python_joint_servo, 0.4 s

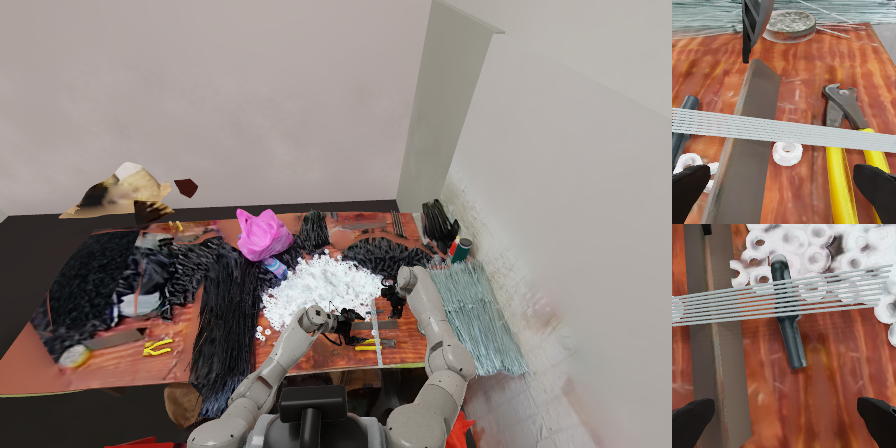R joints -35 -51 41 -56 -17 10 82, 514 -291 59, 4 24 -97, 100 -8 2, 82. L joints 58 -85 -49 -65 5 17 -56, 436 -166 42, 4 -83 -56, -100 -5 0, 82. Camera -70 -45 1189, 70 -2 -72, -4 -100 -1
right.servo_j([-0.613, -0.892, 0.721, -0.974, -0.294, 0.174, 1.436])
right.gripper.move(0.082)
left.servo_j([1.005, -1.492, -0.849, -1.134, 0.085, 0.304, -0.975])
left.gripper.move(0.082)

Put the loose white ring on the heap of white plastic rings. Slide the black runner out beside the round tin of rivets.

right.servo_j([-0.548, -0.954, 0.666, -0.860, -0.328, 0.102, 1.450])
